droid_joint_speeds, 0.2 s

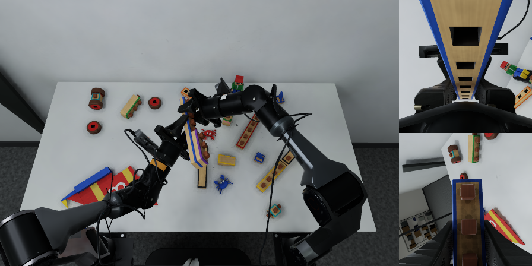R joints 29 104 -91 49 52 26, 357 47 254, 17 80 -58, -23 -54 -81, 31. L joints -51 79 -31 -28 -54 -105, 315 43 269, 87 -49 5, -24 -51 -83, 31. Camera -4 14 884, 42 -1 -91, 1 -100 1

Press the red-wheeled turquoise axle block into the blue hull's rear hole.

[0.00, 0.02, -0.04, -0.03, 0.04, 0.01, 0.84, 0.00, 0.00, 0.00, 0.01, 0.00, 0.00, 0.84]
